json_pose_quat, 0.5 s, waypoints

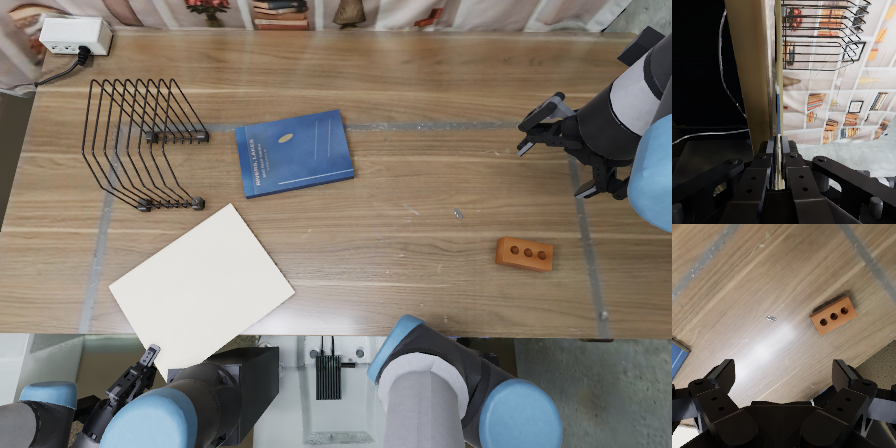R 333 -305 302, 0 0 -100, -69 -73 0, 85. L 94 352 6, 87 -50 0, 0 0 100, 4. Camera 147 -4 756, 26 -1 -97, -4 -100 0
{"right": {"position": [0.333, -0.305, 0.302], "rotation": [0.002, -0.929, 0.370, 0.000], "gripper": 0.085}, "left": {"position": [0.094, 0.352, 0.006], "rotation": [0.613, 0.611, 0.356, 0.354], "gripper": 0.004}}

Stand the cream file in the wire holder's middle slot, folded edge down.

{"right": {"position": [0.333, -0.305, 0.301]}, "left": {"position": [0.103, 0.442, 0.006], "rotation": [0.647, 0.647, 0.286, 0.285], "gripper": 0.000}}
